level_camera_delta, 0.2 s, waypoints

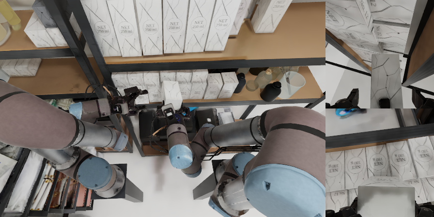R 30 707 441, -7 33 94, -99 -16 -1, 78. L -85 696 452, 90 25 36, 15 -94 30, 88. Camera 876, -1 86 50, 100 2 0

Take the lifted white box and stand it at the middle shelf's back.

R461502499499498501481 L500500500
